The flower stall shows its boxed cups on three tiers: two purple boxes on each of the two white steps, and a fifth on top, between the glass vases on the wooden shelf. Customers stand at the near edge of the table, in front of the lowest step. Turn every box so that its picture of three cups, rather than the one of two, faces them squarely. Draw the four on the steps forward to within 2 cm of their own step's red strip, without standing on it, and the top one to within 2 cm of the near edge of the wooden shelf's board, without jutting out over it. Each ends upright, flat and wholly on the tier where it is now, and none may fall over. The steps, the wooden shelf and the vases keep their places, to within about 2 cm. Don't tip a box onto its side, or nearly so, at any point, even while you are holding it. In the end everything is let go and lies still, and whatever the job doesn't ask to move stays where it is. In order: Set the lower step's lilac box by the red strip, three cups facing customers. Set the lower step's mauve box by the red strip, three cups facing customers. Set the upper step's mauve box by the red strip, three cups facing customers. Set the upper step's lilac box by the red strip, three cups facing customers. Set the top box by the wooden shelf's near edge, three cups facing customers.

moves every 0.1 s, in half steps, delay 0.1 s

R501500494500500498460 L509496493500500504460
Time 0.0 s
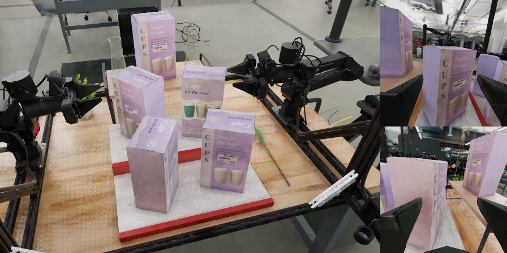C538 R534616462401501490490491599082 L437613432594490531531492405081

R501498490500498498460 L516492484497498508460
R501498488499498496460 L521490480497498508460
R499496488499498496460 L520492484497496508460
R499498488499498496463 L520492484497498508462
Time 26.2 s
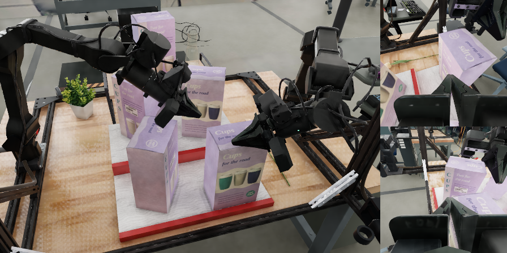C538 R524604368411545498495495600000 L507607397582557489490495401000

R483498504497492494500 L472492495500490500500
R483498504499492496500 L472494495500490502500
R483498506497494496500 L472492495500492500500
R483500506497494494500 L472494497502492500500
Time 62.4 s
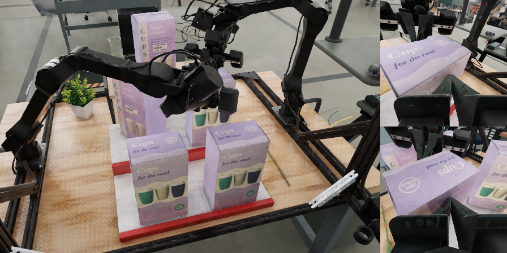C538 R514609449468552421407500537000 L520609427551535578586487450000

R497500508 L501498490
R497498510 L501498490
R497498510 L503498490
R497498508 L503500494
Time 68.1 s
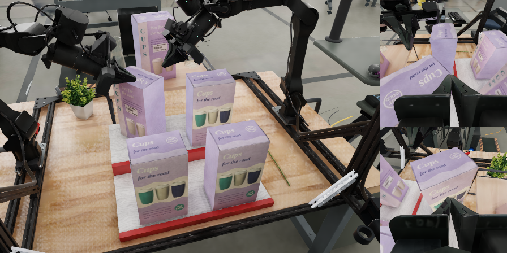C538 R481602451432562462454504589000 L464597423585549520523499403000

R490498499500504500500 L486504502500506500500
R490500501500506500500 L483506504500506500500
R490500499500506500500 L483506504500508500500
R490498501500506500500 L485506504502506500500
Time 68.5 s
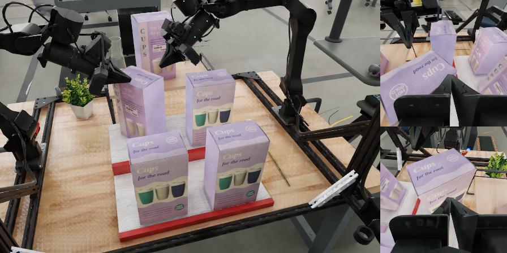C538 R479602451431563465458504591000 L461598424586549516520499402000

R490500501500506498500 L485506504502506500500
R490500499500506498500 L487506504500506500500
R492498499 L489506505500506500500
R494500499500504500500 L490506503
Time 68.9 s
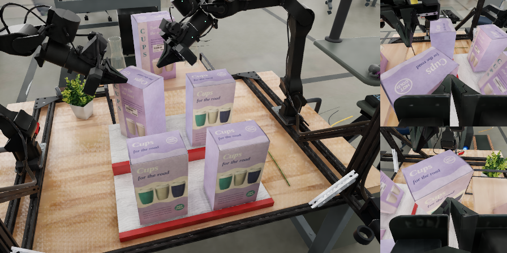C538 R477601451430563467461504592000 L458599425586549513516499401000

R494500499 L490506503500504500500
R494500499500504500500 L492506503500504500500
R494500499500504500500 L492504503500504500500
R494500499 L492504503500504502500
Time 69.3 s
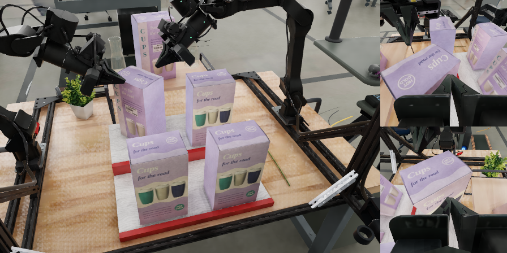C538 R476602450429563468463505593000 L457600425587549511513499401000

R494498499500504500500 L494504503
R496498500 L494504501502504500500
R494498501500504500500 L494504503
R494500499 L492506503500504500500
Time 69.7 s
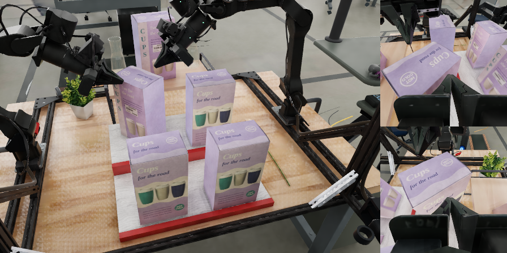C538 R475602450429563470465504593000 L455601426586549510511500401000

R494498501500504500500 L492504503500504500500
R494500501 L492504503500506500500
R494498497500504500500 L494504503
L496504501
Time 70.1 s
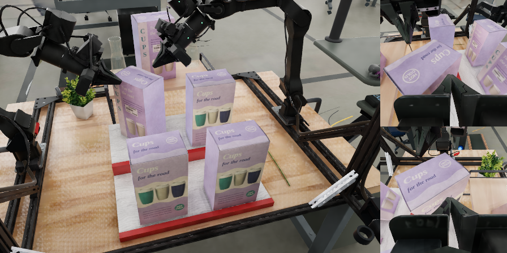C538 R474601451428563472467504594000 L454602427587549507508499400000

hold
hold
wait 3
R498512500504504500500 L500510500
R498524498506510501500 L502522500502502498500
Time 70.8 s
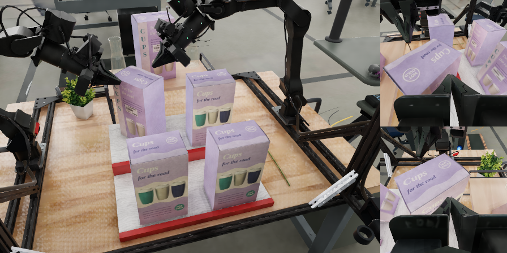C538 R474602450428563473468504595000 L453603427587549506508499400000

R497530496508512503500 L504528502
R495528493508512503500 L505526505502502496500
R496516498504508502500 L504516502
R495512493 L505512507
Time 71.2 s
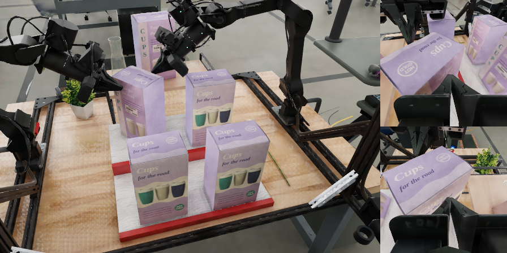C538 R473607449425563482475498597000 L454608428588548506507500400000

R491516491500504500500 L509512511
R493512491 L507512509
R493506489 L505506511
R494502487500498500500 L506502513
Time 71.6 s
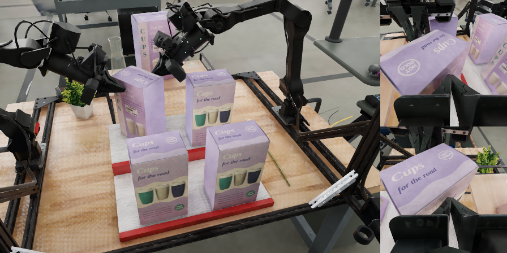C538 R472609447424563483477498597000 L455609429588548506507500400000

R495500489 L507500511
R499498488498496500500 L505500511502496500500
R498498484496494500500 L502498512502494498500
R498496482496494501500 L502500512502494498500
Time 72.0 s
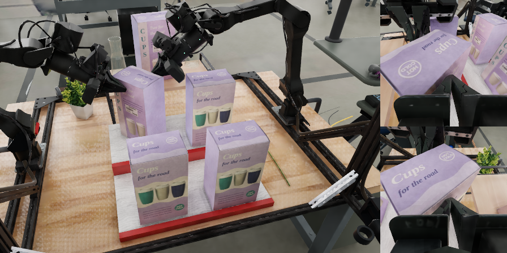C538 R471609447425563483476498597000 L456610430588547505506500400000

R500498480498494502500 L501500512
R500496480498494502500 L500498514502494500500
R500486482498494502500 L500486514502494498500
R500474482496494503500 L503474510502494498500
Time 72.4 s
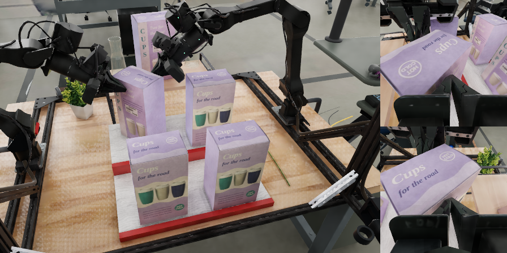C538 R471609447425564483476498597000 L456610430588548505506500400000

R500472484496496503500 L503470510
R500470484 L501472510
R500478484 L501480512
R500488484498494502500 L502488512
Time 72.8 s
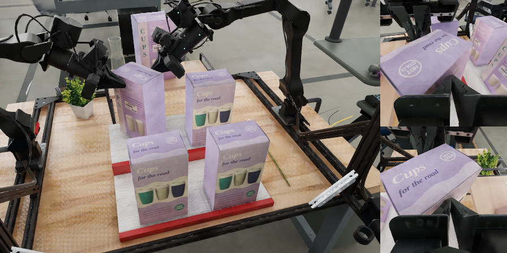C538 R471605447425564483476499597000 L456606430588548506507500400000

R498494484498494502500 L503494510
R500492484 L501494510
R500492484 L501492510
R500494484 L501494510
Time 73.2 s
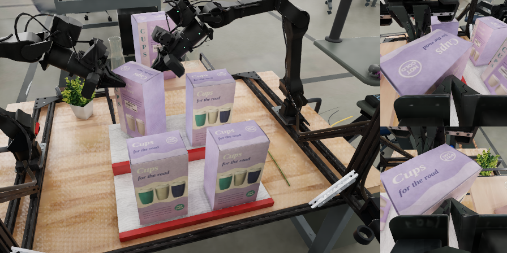C538 R471605447425564482476499597000 L456606430588548506507500400000

R500492484 L503492510
R500492484 L503494510
R500492484 L503492510
R500492484 L501494510
R500494484 L501494510
R500492484 L501492510
R500492484 L501492510
R505492474504498500500 L497492512502506500500
R514490466508502499500 L493490511504516502500
R515488460512504499500 L493490511504522502500
R513490459510504499500 L494490513504522502500
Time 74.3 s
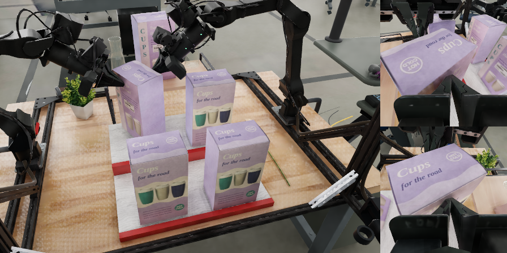C538 R474605442426566487478494597000 L454605431587550497497500400000

R508488465510508499500 L497490512502522502500
R504490466510510499500 L501488512502522500500
R499490472510514501500 L507490509500524500500
R497492473510516501500 L509492507500524500500
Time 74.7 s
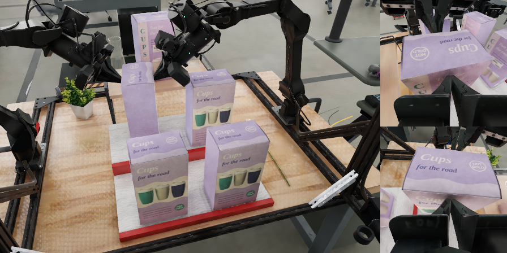C538 R476603434427568495481487597000 L454604434585551485483499401000

R495494475508520503500 L512492503500524498500
R491494477505522505500 L514492504500522498500
R488492480503524506500 L516492500500520498500
R488494486503526506500 L516492498500518498500
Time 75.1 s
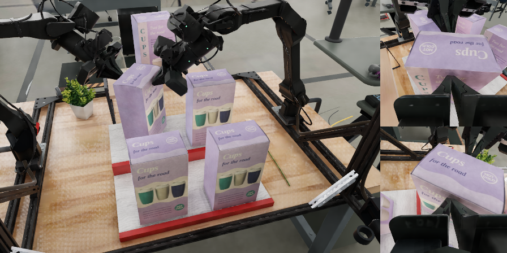C538 R476603426426567506492482598000 L456604436581552474470499405000

R489494495501520506500 L512494498500512498500
R488494499499520510500 L513494496499510496500
R488494499499524512500 L515494492499512496500
R488494499499524512500 L513496492498512498500
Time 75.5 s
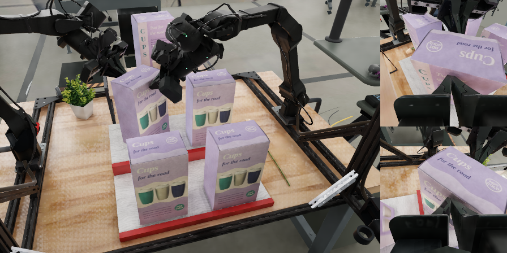C538 R475604421424563515505483598000 L458604437580552469465499407000

R488492502496524516500 L513494490499512496500
R488494502496524516500 L512494487499510496500
R487496504496524516500 L511494489498510498500
R491494511497518510500 L507494491498508498500
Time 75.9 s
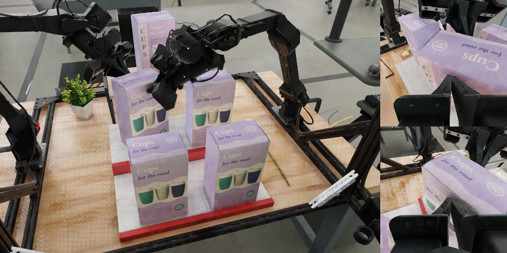C538 R473604418421557523519487597000 L460604436579551465460499408000

R492492513497518512500 L507496489498506498500
R491494509496518516500 L510496487498506498500
R491494509496520518500 L510496487498508498500
R490494513497518512500 L507494489499508496500
